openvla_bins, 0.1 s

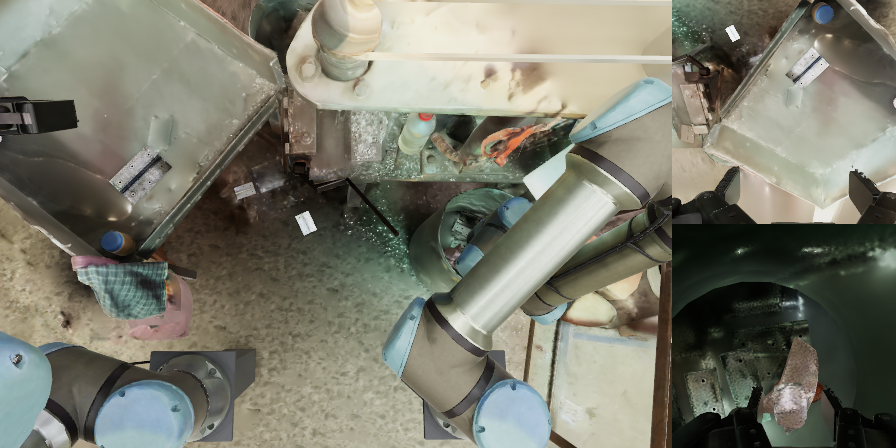R 348 85 1184, -9 34 94, -62 71 -32, 51. L -333 -123 472, -3 -31 95, -100 1 -3, 88. Camera 1351, 2 -19 -98

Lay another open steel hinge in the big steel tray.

130 124 120 128 128 128 147 132 130 137 126 129 132 255
